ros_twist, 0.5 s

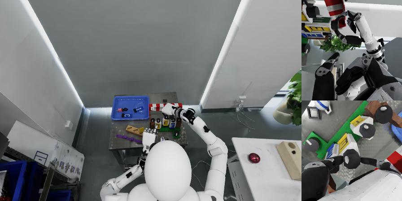R 540 -65 176, 8 9 -99, 71 69 12, 28, tips -5 111 212, -5 156 204, -15 117 145, -33 120 143, -51 125 142. L 423 4 226, 60 -80 2, 2 5 100, 49, tips 86 91 178, 89 168 183, 74 120 126, 90 121 117, 107 125 111. Camera -59 52 1117, 62 -1 -78, -1 -100 0

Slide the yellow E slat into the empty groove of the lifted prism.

right_twist: {linear: {x: 0.002, y: 0.000, z: -0.058}, angular: {x: -0.01, y: 0.00, z: -0.23}}
right_gripper: {position: 0.000}
right_thumb: {thumb_x: 0.000, thumb_y: 0.000, thumb_z: 0.000}
right_index: {index_x: 0.000, index_y: 0.000, index_z: 0.000}
right_middle: {middle_x: 0.000, middle_y: 0.000, middle_z: 0.000}
right_ring: {ring_x: 0.000, ring_y: 0.000, ring_z: 0.000}
right_little: {little_x: 0.000, little_y: 0.000, little_z: 0.000}
left_twist: {linear: {x: 0.000, y: 0.000, z: 0.000}, angular: {x: 0.00, y: 0.00, z: 0.00}}
left_gripper: {position: 0.056}
left_thumb: {thumb_x: 0.000, thumb_y: 0.000, thumb_z: 0.000}
left_index: {index_x: 0.000, index_y: 0.000, index_z: 0.000}
left_middle: {middle_x: 0.000, middle_y: 0.000, middle_z: 0.000}
left_ring: {ring_x: 0.000, ring_y: 0.000, ring_z: 0.000}
left_little: {little_x: 0.000, little_y: 0.000, little_z: 0.000}
